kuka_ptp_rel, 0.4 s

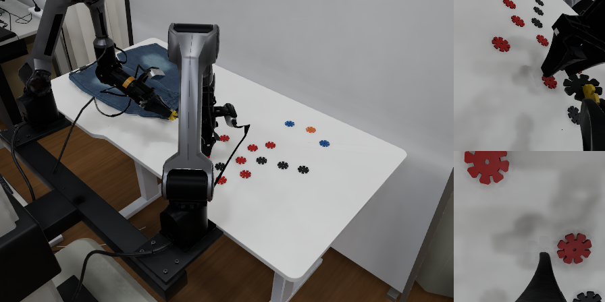R joints 39 124 -67 -1 35 77, 272 -69 39, -1 1 -100, -59 -81 0, 50. L joints -12 122 -28 63 -66 -31, 251 65 106, 22 -89 -40, -74 -42 52, 2. Camera -344 -717 794, 56 51 -66, 67 -74 0

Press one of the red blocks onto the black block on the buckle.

R: PTP_REL {A1 0.12, A2 0.28, A3 0.19, A4 -0.01, A5 -0.42, A6 0.13}
R: GRIP(50.0)
L: PTP_REL {A1 0.01, A2 0.06, A3 0.01, A4 -0.09, A5 -0.13, A6 0.54}
L: GRIP(0.0)
